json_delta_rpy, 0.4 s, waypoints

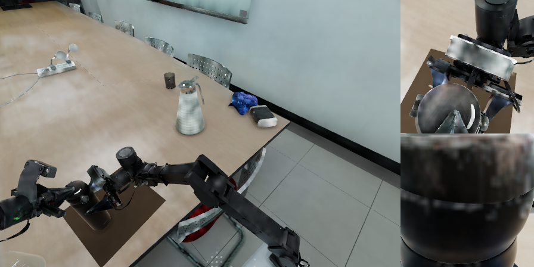R 483 111 132, -11 99 -4, 99 11 -2, 66. L 474 117 231, 38 -72 -59, -87 -49 3, 0. Camera 43 -5 696, 57 -45 -69, -62 -78 0

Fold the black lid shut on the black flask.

{"right": {"position": {"x": 0.2, "y": 0.0, "z": 0.0}, "grip": 0.29}, "left": {"position": {"x": 1.7, "y": 1.5, "z": -11.1}, "rotation": {"roll": 0.6, "pitch": -0.8, "yaw": 1.1}}}
